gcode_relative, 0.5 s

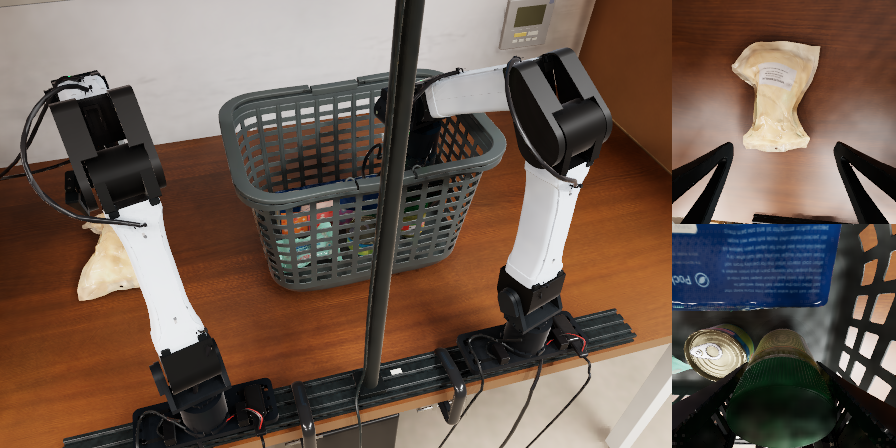R 293 -160 96, 9 1 -100, 3 -100 -1, 66. L 402 359 123, 10 6 -99, 5 -100 -6, 96. Camera -440 169 791, 71 -18 -68, -25 -97 0

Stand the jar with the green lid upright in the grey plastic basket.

T1 G91 G1 X-0.6 Y0.1 Z-0.5 A0.2 B0.0 C0.1 S25.6
T2 G91 G1 X-0.4 Y-0.3 Z-1.7 A-0.1 B0.1 C0.2 S96.8
